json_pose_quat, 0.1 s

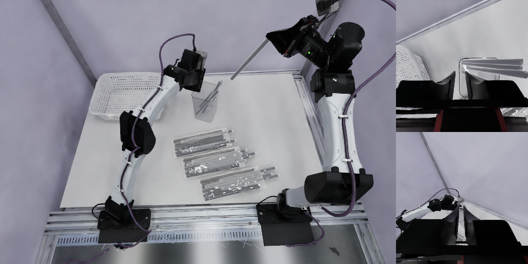R 394 -224 513, 78 62 13, 63 -74 -23, 8. L 522 9 172, 65 -26 -72, -38 -92 -1, 26. Camera -186 -9 937, 52 2 -85, -3 -100 -4
{"right": {"position": [0.394, -0.224, 0.513], "rotation": [0.330, -0.643, -0.142, -0.676], "gripper": 0.008}, "left": {"position": [0.522, 0.009, 0.172], "rotation": [0.070, 0.908, -0.181, 0.371], "gripper": 0.026}}

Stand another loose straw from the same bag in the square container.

{"right": {"position": [0.418, -0.192, 0.510], "rotation": [0.329, -0.644, -0.146, -0.676], "gripper": 0.000}, "left": {"position": [0.523, 0.009, 0.172], "gripper": 0.000}}
